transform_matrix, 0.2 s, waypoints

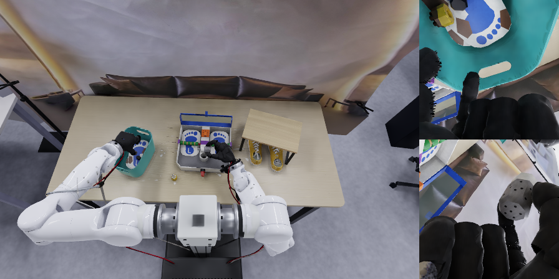R 409 -32 191, 4 100 8, -100 4 -2, 27, tips -43 -127 196, -22 -158 195, -42 -128 96, -29 -131 86, -8 -124 84. L 434 340 170, -2 -31 -95, 100 -5 0, 38, tips -22 128 202, -14 171 188, -28 134 93, -16 135 89, 2 128 78. Camera -147 -24 1279, 49 -2 -87, -2 -100 1
right matrix: 0.023 -0.999 0.036 0.409 0.082 0.038 0.996 -0.032 -0.996 -0.020 0.083 0.191; gripper: 0.027; thumb: -0.043 -0.127 0.196; index: -0.022 -0.158 0.195; middle: -0.042 -0.128 0.096; ring: -0.029 -0.131 0.086; little: -0.008 -0.124 0.084
left matrix: 0.044 0.999 -0.016 0.434 0.951 -0.047 -0.307 0.340 -0.307 -0.001 -0.952 0.170; gripper: 0.038; thumb: -0.022 0.128 0.202; index: -0.014 0.171 0.188; middle: -0.028 0.134 0.093; ring: -0.016 0.135 0.089; little: 0.002 0.128 0.078

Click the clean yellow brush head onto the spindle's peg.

right matrix: 0.022 -0.999 0.036 0.409 0.080 0.037 0.996 -0.032 -0.997 -0.020 0.081 0.191; gripper: 0.000; index: -0.022 -0.159 0.195; little: -0.008 -0.124 0.083
left matrix: 0.125 0.991 -0.049 0.417 0.960 -0.133 -0.246 0.309 -0.251 -0.017 -0.968 0.184; gripper: 0.040; thumb: -0.021 0.129 0.202; index: -0.013 0.171 0.188
